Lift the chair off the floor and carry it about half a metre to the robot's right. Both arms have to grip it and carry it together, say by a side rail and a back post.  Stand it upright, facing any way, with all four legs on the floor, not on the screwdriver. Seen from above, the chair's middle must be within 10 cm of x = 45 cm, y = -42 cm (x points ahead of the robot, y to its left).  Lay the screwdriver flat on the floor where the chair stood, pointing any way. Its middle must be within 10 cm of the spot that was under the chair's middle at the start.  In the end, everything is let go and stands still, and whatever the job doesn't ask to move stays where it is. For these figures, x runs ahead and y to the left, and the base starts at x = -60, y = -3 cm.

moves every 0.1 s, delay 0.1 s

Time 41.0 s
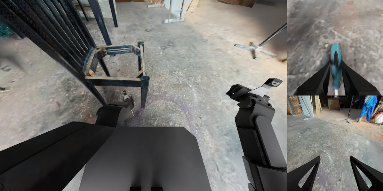C560 R637593312554534577582500443079e612592201 L461695347472576558590501543027e457598276

L501502498499500499474
L501500502502501500474e500501501
L500502500501501501474e500498505
L498480501499505504490
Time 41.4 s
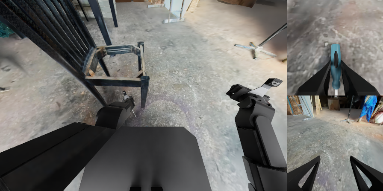C560 R637593312554534577582500443079e612592201 L461695347472576559590499543026e458599273

L500463497498495497490
L501463500506501501490e487531445
L503469505507503501490e488517469
L502473519509505503490
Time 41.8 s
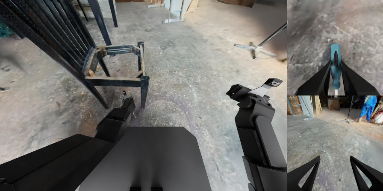C560 R637593312554534577582500443079e612592201 L463691342473581552589501546026e457606261

L498483518506503503490
L500491512503504502490
L500492510503503503490
L498491510504503503490
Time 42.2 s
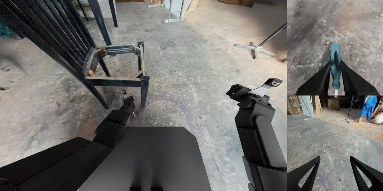C560 R637593312554534577582500443079e612592201 L463688344473579555589499545026e456608259

L500492510503503503490
L498494508502502502490
L499497505
L498499502
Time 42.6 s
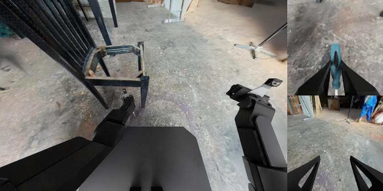C560 R637593312554534577582500443079e612592201 L463686346473578557590500543026e455607259

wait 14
B497501502
B492501505
B487502507
B483502507
B481502508
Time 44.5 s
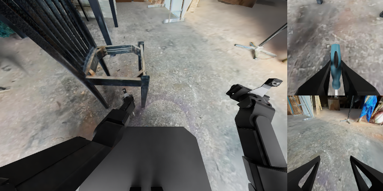C560 R637593312554534577582500443079e612592201 L462685346473577558590500543026e455607259

B480502508
B480502508
B480502508
B480502508
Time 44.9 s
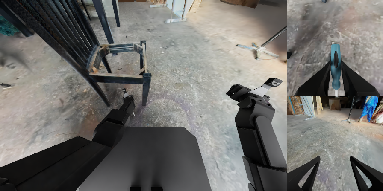C560 R637593312554534577582500443079e612592201 L462685346473577558590500543026e455607259

B480502508
B480502508
B480502508
B480502507
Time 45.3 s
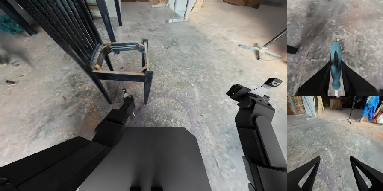C560 R637593312554534577582500443079e612592201 L462685346473577558590500543026e455607259

B480502507
B480502508
B480502508
B480502508
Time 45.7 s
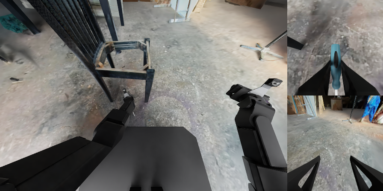C560 R637593312554534577582500443079e612592201 L462685346473577558590500543026e455607259

B480502508
B480502508
B480502508
B480502508
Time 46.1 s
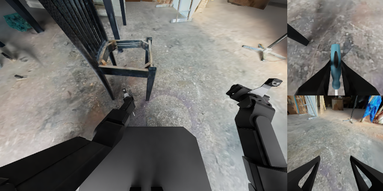C560 R637593312554534577582500443079e612592201 L462685346473577558590500543026e455607259

B480502508
B480502507
B481505510
B482508514
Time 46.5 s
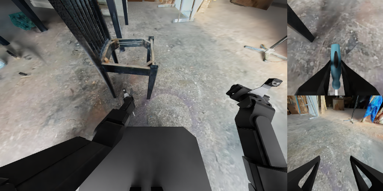C560 R637593312554534577582500443079e612592201 L462685346473577558590500543026e455607259

B483510517
B484511519
B485512519
B485512519
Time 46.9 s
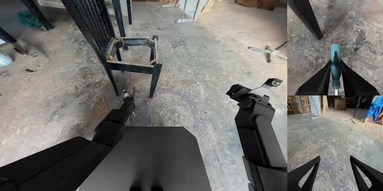C560 R637593312554534577582500443079e612592201 L462685346473577558590500543026e455607259

B485512518
B485512518
B485512519
B485512519
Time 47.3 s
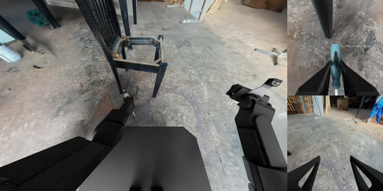C560 R637593312554534577582500443079e612592201 L462685346473577558590500543026e455607259

B491513519
B497514519
B503515519
B507516519
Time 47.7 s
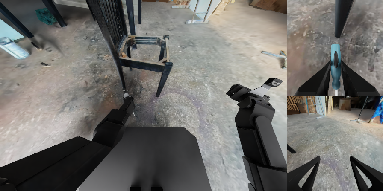C560 R637593312554534577582500443079e612592201 L462685346473577558590500543026e455607260

B510517519
B511517519
B511518519
B511517519
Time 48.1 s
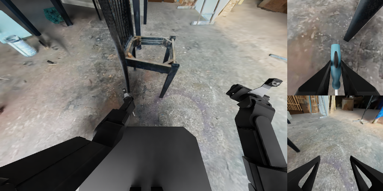C560 R637593312554534577582500443079e612592201 L462685346473577558590500543026e455607259

B513516516
B515514513
B517512511
B518511509
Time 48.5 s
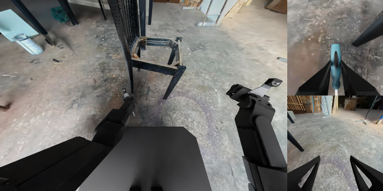C560 R637593312554534577582500443079e612592201 L462685346473577558590500543026e455607259

B518510508
B518510508
B518510508
B518510508
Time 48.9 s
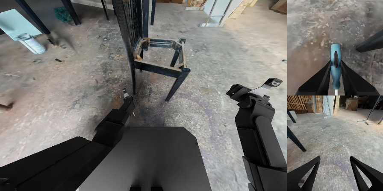C560 R637593312554534577582500443079e612592201 L462685346473577558590500543026e455607259

B518510508
B518510509
B518510508
B518510509
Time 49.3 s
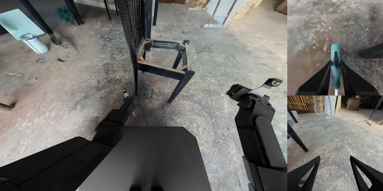C560 R637593312554534577582500443079e612592201 L462685346473577558590500543026e455607259

B518510508
B518509507
B518509505
B518508504
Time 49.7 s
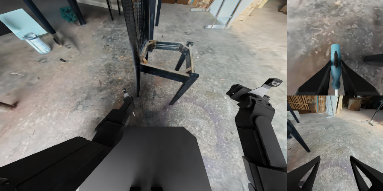C560 R637593312554534577582500443079e612592201 L462685346473577558590500543026e455607259

B518508503
B518507503
B519507503
B519507502
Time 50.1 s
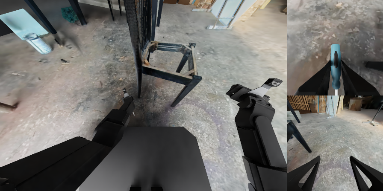C560 R637593312554534577582500443079e612592201 L462685346473577558590500543026e455607259

B519507502
B519507503
B518507503
B518507503
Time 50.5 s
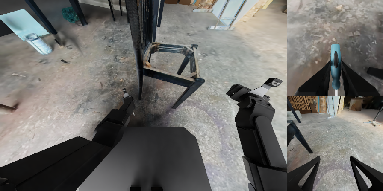C560 R637593312554534577582500443079e612592201 L462685346473577558590500543026e455607259

B518507503
B518507502
B518507502
B519507503
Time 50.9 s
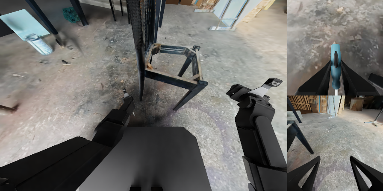C560 R637593312554534577582500443079e612592201 L462685346473577558590500543026e455607259

B519507503
B519507503
B519507503
B518507501
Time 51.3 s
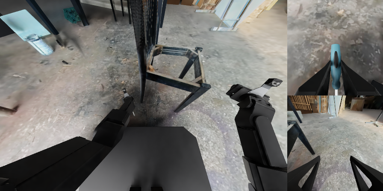C560 R637593312554534577582500443079e612592201 L462685346473577558590500543026e455607259

B518507499
B518507498
B518507498
B519507498
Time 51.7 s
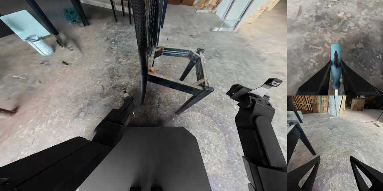C560 R637593312554534577582500443079e612592201 L462685346473577558590500543026e455607259

B519507498
B519507498
B519507498
B519507498
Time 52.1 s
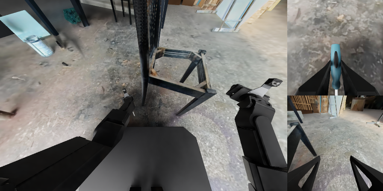C560 R637593312554534577582500443079e612592201 L462685346473577558590500543026e455607259

B519507497
B519507497
B519507497
B518507497
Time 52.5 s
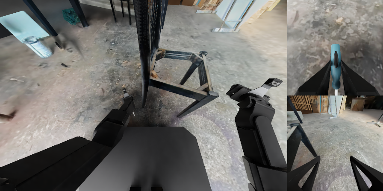C560 R637593312554534577582500443079e612592201 L462685346473577558590500543026e455607259

B518507497
B518506498
B519506498
B519506497
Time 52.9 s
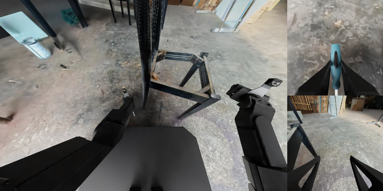C560 R637593312554534577582500443079e612592201 L462685346473577558590500543026e455607259

B519507497
B514506498
B510504499
B505502499
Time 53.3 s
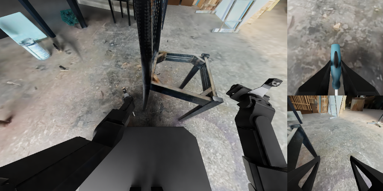C560 R637593312554534577582500443079e612592201 L462685346473577558590500543026e455607259

hold
hold
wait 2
L485501503500507500490
L471501505500514500490
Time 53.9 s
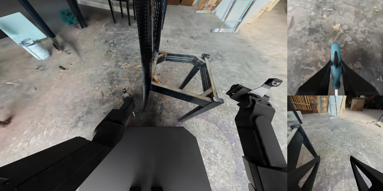C560 R637593312554534577582500443079e612592201 L463685347475578558591499541026e454607259

L464496506502510503490
L461501500501510503490
L471502501501516501490
L479501500501510502490
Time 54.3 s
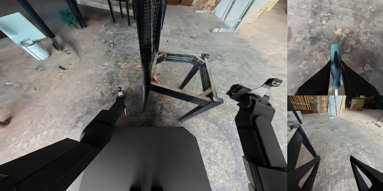C560 R637593312554534577582500443079e612592201 L452685350486577563597498523026e441607257

L467501498500504502490
L469503496500504500490
L469504495500502501490
L463506492499497501490
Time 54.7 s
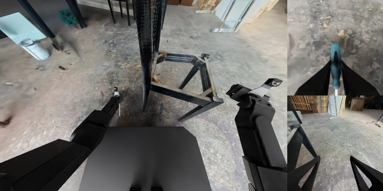C560 R637593312554534577582500443079e612592201 L442684350491576565599499514026e433605256

L466508489499494500490
L467508488499492500490
L472508489499493500490
L479512492499496500490
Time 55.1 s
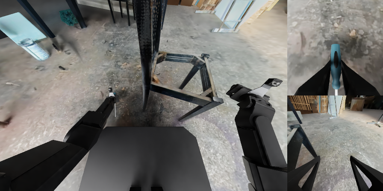C560 R637593312554534577582500443079e612592201 L431685348487576564598500520026e428604255

L486516493499497500490
L487517493498496500490
L490511499500497499490
L493505506
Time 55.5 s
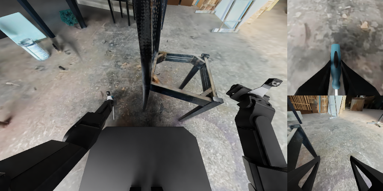C560 R637593312554534577582500443079e612592201 L425692343484577562597501523026e427604256

L493504504500497500490
L493506502500497500490
L497506502
L498507502499498498490
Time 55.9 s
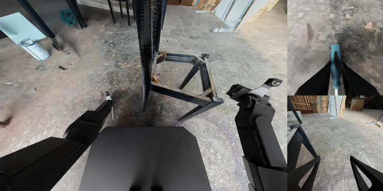C560 R637593312554534577582500443079e612592201 L422694343483576563597502524026e427602259

L501504503
L502501503
L503501501
L504501502
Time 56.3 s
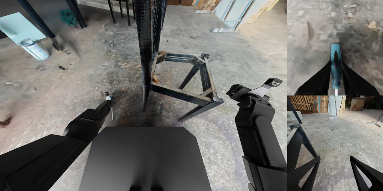C560 R637593312554534577582500443079e612592201 L421695344483577562597502525026e428601261

L504502501
L503501502
L503501501
L503501501
L502501501
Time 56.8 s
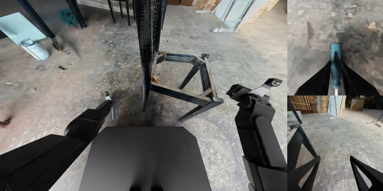C560 R637593312554534577582500443079e612592201 L421695344483577562597501526026e428601262

L502501501
hold
hold
hold
